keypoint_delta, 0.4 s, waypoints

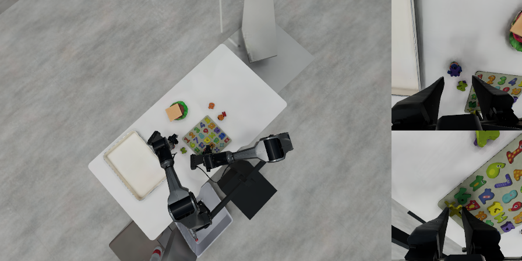R 66 904 -55, 1 100 0, -2 0 100, 25. L -146 862 14, 1 100 1, 57 -1 82, 59. Camera 943, 0 99 12, 100 0 0

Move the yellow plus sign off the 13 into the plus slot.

R501510490500501505503501496 L500500500503500504497500496
